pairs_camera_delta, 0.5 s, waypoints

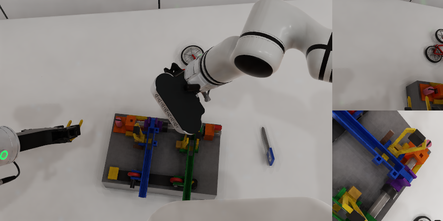R 11 -40 748, -32 13 94, -55 -83 -7, 17. L -180 37 660, 39 -9 92, 92 -6 -39, 29. Camera 753, 0 -43 -91

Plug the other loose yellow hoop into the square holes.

R: rotation rx=+0.0 ry=+0.0 rz=+0.1 grip=-1 | L: position x=+49 y=-18 z=-35 rotation rx=-20.8 ry=+9.1 rz=-23.4 grip=-29
